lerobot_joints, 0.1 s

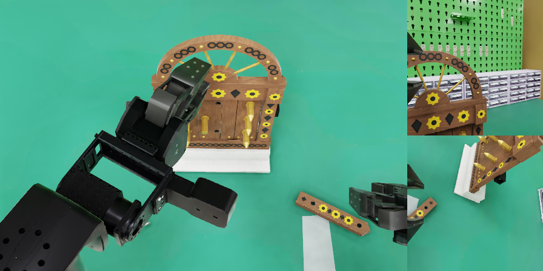R joints -32 -74 56 -125 -101 25 -28, 432 -189 156, 58 40 -71, 30 -92 -27, 38. L joints -50 56 -80 -132 -31 45 -2, 524 66 324, 87 -49 -7, -5 5 -100, 33. Camera 140 55 832, 50 0 -86, 1 -100 0
{"right_j1.pos": -31.6, "right_j2.pos": -73.9, "right_j3.pos": 56.1, "right_j4.pos": -124.6, "right_j5.pos": -101.0, "right_j6.pos": 24.7, "right_j7.pos": -27.7, "right_grip.pos": 37, "left_j1.pos": -49.6, "left_j2.pos": 55.5, "left_j3.pos": -79.6, "left_j4.pos": -131.9, "left_j5.pos": -30.8, "left_j6.pos": 45.3, "left_j7.pos": -2.0, "left_grip.pos": 32}

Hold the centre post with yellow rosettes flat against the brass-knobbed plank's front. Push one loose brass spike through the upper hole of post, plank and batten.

{"right_j1.pos": -31.5, "right_j2.pos": -71.3, "right_j3.pos": 55.7, "right_j4.pos": -122.2, "right_j5.pos": -109.2, "right_j6.pos": 22.8, "right_j7.pos": -32.6, "right_grip.pos": 37, "left_j1.pos": -48.2, "left_j2.pos": 60.8, "left_j3.pos": -77.2, "left_j4.pos": -134.5, "left_j5.pos": -24.1, "left_j6.pos": 40.8, "left_j7.pos": -1.8, "left_grip.pos": 27}
